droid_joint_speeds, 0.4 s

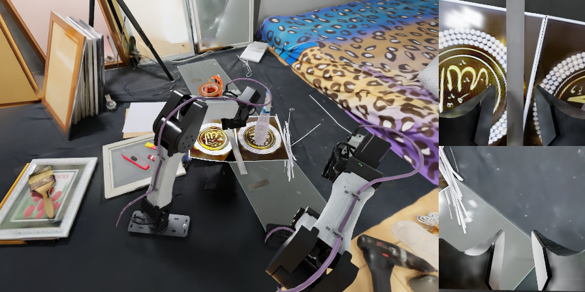R joints -37 42 34 -40 -10 -10, 185 -339 129, 64 -26 -72, -38 -93 0, 33. L joints -35 119 87 -28 -35 -43, 438 19 66, 66 23 -71, 31 -95 -1, 48. Camera -194 10 722, 61 6 -79, 10 -100 0

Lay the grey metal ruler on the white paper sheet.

[0.00, 0.00, 0.00, 0.00, 0.00, 0.00, 0.62, 0.00, 0.01, 0.00, 0.00, 0.00, 0.00, 0.45]
